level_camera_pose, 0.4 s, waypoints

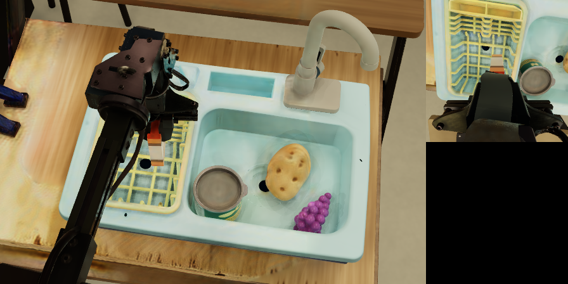R -69 647 361, -1 100 -1, 100 1 -2, 10. Camera 817, 0 88 47, 100 0 0
R483662340499600499600501498010

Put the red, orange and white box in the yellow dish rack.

R476671338499600500600501491006
